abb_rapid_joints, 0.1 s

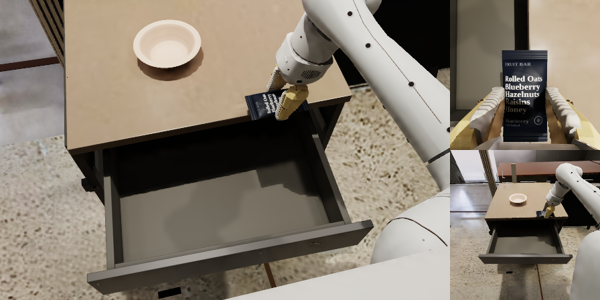R joints -3 34 25 46 0 93 -71, 630 -156 46, 7 29 -96, 100 0 7, 56. Camera 153 60 688, 51 -12 -85, -22 -98 0
MoveAbsJ [-2.7,33.9,24.9,46.4,0.4,92.9,-70.8], vmax, fine, tool0;
g_MoveTo 55.7;

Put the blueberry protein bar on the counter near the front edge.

MoveAbsJ [-0.5,35.6,20.8,43.5,1.7,93.5,-71.9], vmax, fine, tool0;
g_MoveTo 15.3;
